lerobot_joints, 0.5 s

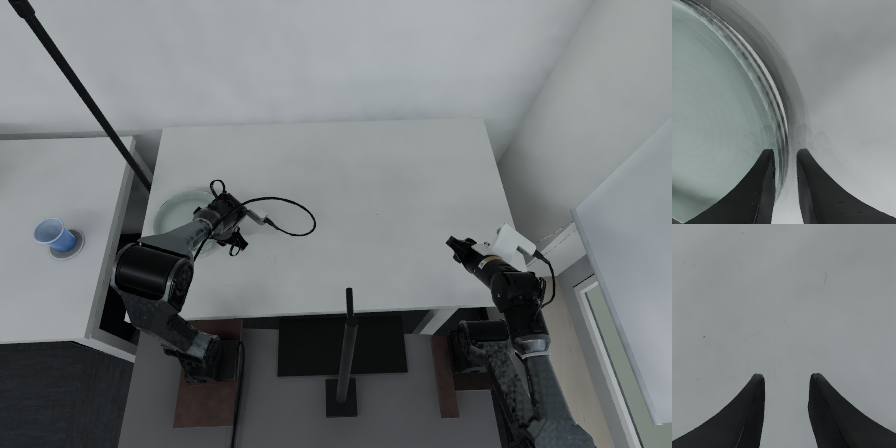R joints 1 33 -24 6 43 32, 182 -278 153, 67 7 -74, -40 -81 -44, 23. L joints -18 92 -45 29 45 -6, 284 296 43, 19 35 -92, -50 -77 -40, 11. Camera -173 21 952, 47 -2 -88, -3 -100 1
{"right_j1.pos": 0.9, "right_j2.pos": 33.3, "right_j3.pos": -24.0, "right_j4.pos": 6.3, "right_j5.pos": 42.7, "right_j6.pos": 31.7, "right_grip.pos": 26, "left_j1.pos": -18.3, "left_j2.pos": 92.5, "left_j3.pos": -45.4, "left_j4.pos": 29.0, "left_j5.pos": 45.4, "left_j6.pos": -6.3, "left_grip.pos": 13}

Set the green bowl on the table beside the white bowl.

{"right_j1.pos": 0.9, "right_j2.pos": 33.3, "right_j3.pos": -24.0, "right_j4.pos": 6.3, "right_j5.pos": 42.7, "right_j6.pos": 31.7, "right_grip.pos": 27, "left_j1.pos": -17.8, "left_j2.pos": 92.6, "left_j3.pos": -45.4, "left_j4.pos": 29.2, "left_j5.pos": 44.8, "left_j6.pos": -6.1, "left_grip.pos": 9}
